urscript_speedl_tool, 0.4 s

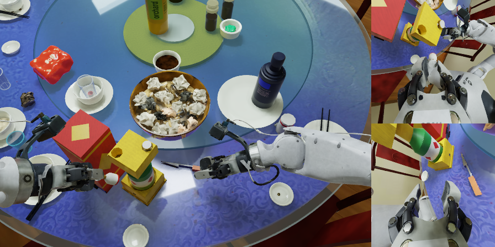R 39 763 307, -91 42 -8, 28 72 63, 52. L -187 584 230, 60 72 36, 79 -62 -7, 22. Camera 900, 0 85 52, 100 0 0

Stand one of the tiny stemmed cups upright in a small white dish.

speedl(in_tool([-0.001, -0.080, 0.007, 0.32, 0.24, 0.58]), a=5) # right
rq_move(148) # right
speedl(in_tool([-0.061, -0.001, 0.053, -0.57, 0.25, -0.39]), a=5) # left
rq_move(255) # left
